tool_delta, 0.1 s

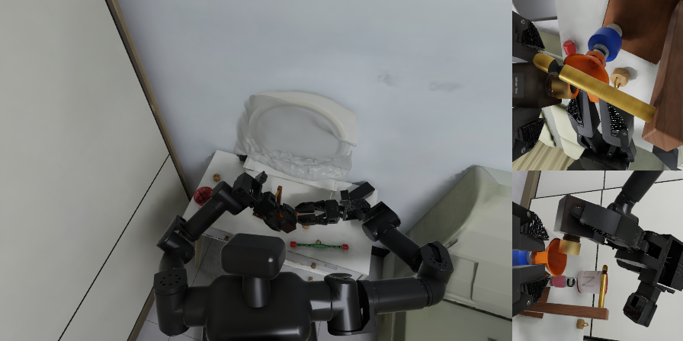R 147 1073 527, -99 17 0, 0 0 100, 16. L 107 1046 469, 68 65 -34, 72 -69 12, 46. Camera 1175, -1 82 57, 100 2 0

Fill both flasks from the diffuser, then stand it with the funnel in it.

R500500500500500500484 L500498502500505506454
